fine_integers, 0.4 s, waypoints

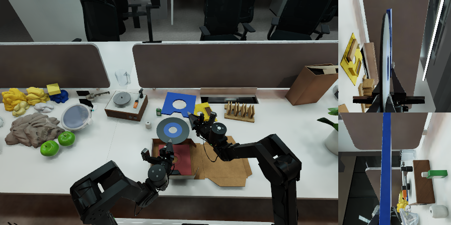R 492 -2 160, 82 58 0, -1 1 -100, 8. L 333 92 162, 98 -18 -1, 1 0 100, 3. Camera -66 76 819, 66 3 -75, 2 -100 -2
49211,-172,15979,-14351,7559,-7322,793,33313,9207,16197,12948,10783,10748,261

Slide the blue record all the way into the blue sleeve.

49221,-196,16013,-14338,7562,-7328,0,34147,8922,16112,13135,10740,10552,0
